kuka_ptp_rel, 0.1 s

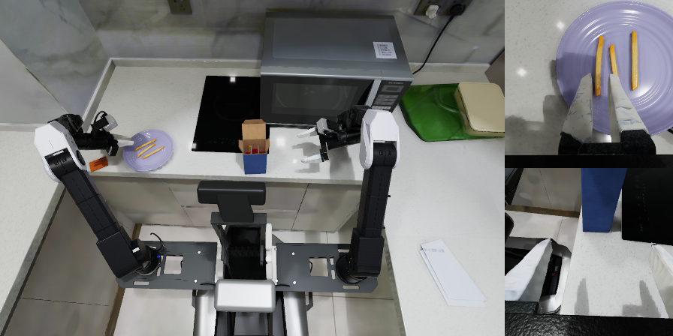R joints -1 137 -94 60 69 -102, 369 -173 128, -6 94 -35, 100 6 0, 97. L joints 33 143 -102 46 -51 83, 414 467 76, 48 -59 -65, -79 -61 -3, 17. Camera -147 -36 888, 49 3 -87, 4 -100 -2

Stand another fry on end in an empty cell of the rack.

R: GRIP(97.9)
L: PTP_REL {A1 0.29, A2 0.54, A3 -0.60, A4 0.29, A5 -0.17, A6 -0.15}
L: GRIP(16.7)
